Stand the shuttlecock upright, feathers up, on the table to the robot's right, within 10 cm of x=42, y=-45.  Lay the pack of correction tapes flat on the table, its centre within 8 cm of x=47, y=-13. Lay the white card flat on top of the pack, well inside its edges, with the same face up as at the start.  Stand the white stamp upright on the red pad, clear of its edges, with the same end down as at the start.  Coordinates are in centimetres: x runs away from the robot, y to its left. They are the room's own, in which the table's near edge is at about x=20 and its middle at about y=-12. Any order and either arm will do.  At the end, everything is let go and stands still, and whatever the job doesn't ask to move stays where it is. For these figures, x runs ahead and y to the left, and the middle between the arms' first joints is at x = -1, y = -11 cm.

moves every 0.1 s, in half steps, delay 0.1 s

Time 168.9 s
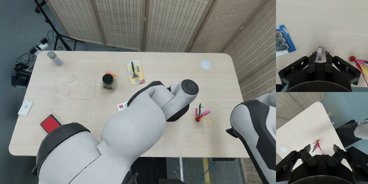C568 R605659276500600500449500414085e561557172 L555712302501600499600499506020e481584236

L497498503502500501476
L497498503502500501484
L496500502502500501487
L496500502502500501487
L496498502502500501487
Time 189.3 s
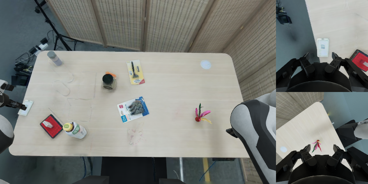C568 R605659276500600500449500414085e561557172 L336712306501600500598499480083e411582244

L504492495
L504492495
L504492495
L504492495
L504492495
L504494495
L504498495
L504500495
L502502494
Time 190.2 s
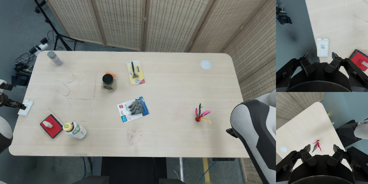C568 R605659276500600500449500414085e561557172 L337710306501600500598499480083e411581244

L502502494
L501502496
L501520493
L501540493
L500544494
L495554496499500504500
L489558501500500506500
L486560504501500508500
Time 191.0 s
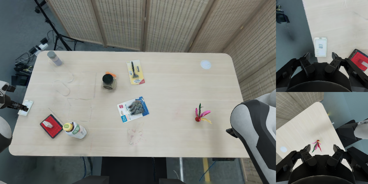C568 R605659276500600500449500414085e561557172 L338715304503600498598497481083e410583244

L486558507502500507500
L485552508502500507500
L485548508503500505500
L483542511505500507500
L483536511505500507500
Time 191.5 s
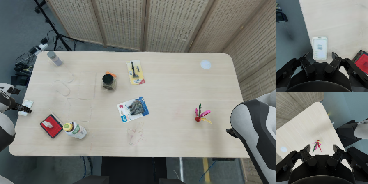C568 R605659276500600500449500414085e561557172 L339721304502600497598497481083e409585246

L481532513505500507500
L483528511503500505500
L483528511503500505500
L481528513503500505500
L483528514503500505500
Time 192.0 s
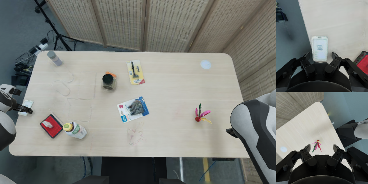C568 R605659276500600500449500414085e561557172 L339723303502600497598497481083e409586247

L483526514505500507500
L481524516505500507500
L481522516505500507460
L481520516505500507460
L480520514505500507460
